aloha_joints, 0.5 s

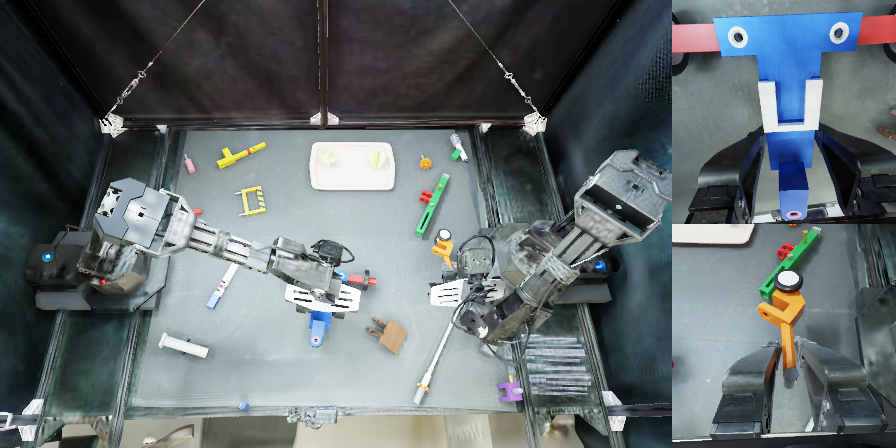R joints 47 1 49 -37 83 154, -22 -275 92, 80 9 -60, 8 -100 -3, 11. L joints -12 32 -5 1 63 -93, -104 8 32, 1 0 -100, -17 -99 0, 44. Camera -319 -5 974, 41 -2 -91, -2 -100 2
[-0.205, 0.555, -0.085, 0.011, 1.098, -1.628, 0.72, 0.824, 0.020, 0.855, -0.644, 1.440, 2.696, 0.18]

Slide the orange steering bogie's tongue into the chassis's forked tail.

[-0.205, 0.555, -0.085, 0.011, 1.098, -1.628, 0.00, 0.899, -0.148, 0.875, -0.652, 1.436, 2.621, 0.00]
